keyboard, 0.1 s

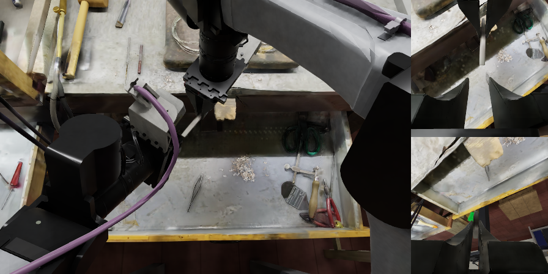R 5 457 237, -1 100 -1, 83 0 -56, 9. L -54 449 164, 48 51 71, 83 0 -56, 31. Camera 531, 2 93 37, 100 -2 0

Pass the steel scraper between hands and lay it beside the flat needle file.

R> f1 x9
